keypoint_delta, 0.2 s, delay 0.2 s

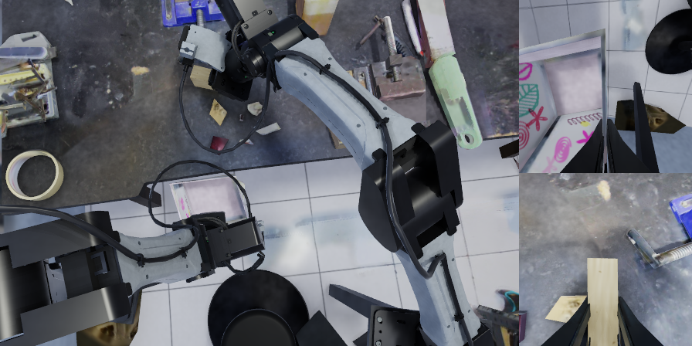R -81 644 320, -53 83 18, 23 -6 97, 24. L -90 787 41, 1 97 23, 11 23 -97, 3. Camera 704, 0 98 21, 100 0 0

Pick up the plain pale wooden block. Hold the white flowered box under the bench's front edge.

R499498506505498529494500482 L509493519506497514507498505
